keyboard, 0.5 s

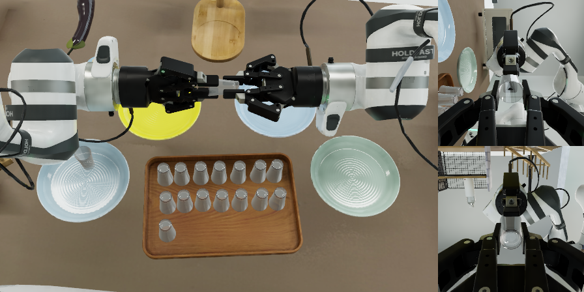R 35 657 488, -100 0 -2, 2 -1 -100, 27. L 3 656 486, 100 0 2, 0 -100 0, 34. Camera 850, 2 87 49, 100 -2 0

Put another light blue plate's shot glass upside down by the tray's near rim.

R> d19 s10 i1 l12 x27 L> a22 s4 j10 z28
